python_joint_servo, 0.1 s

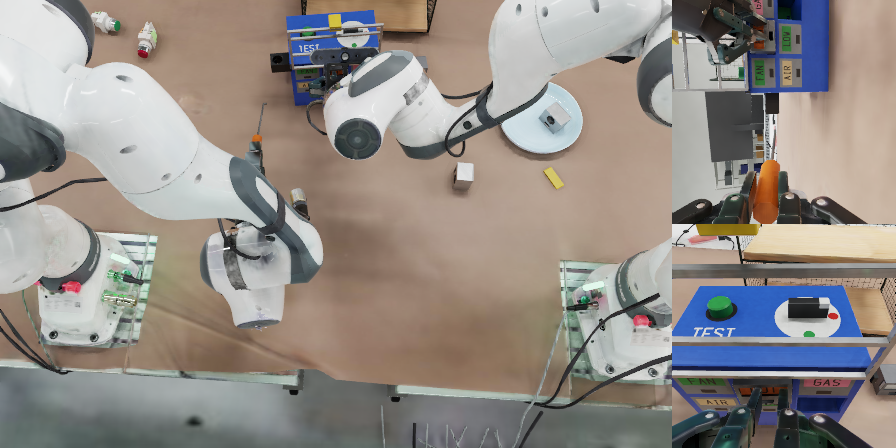R joints 40 30 27 -112 -92 130 126, 397 48 132, 76 9 -64, 12 -99 0, 15. L joints -61 20 -34 -149 78 87 -78, 216 202 139, 97 14 -17, -17 -3 -98, 17. Camera -250 19 1061, 34 2 -94, 6 -100 0
right.servo_j([0.701, 0.523, 0.474, -1.956, -1.614, 2.260, 2.197])
right.gripper.move(0.015)
left.servo_j([-1.062, 0.349, -0.597, -2.594, 1.362, 1.525, -1.357])
left.gripper.move(0.017)

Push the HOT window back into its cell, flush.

right.servo_j([0.691, 0.562, 0.461, -1.898, -1.618, 2.289, 2.152])
right.gripper.move(0.016)
left.gripper.move(0.000)
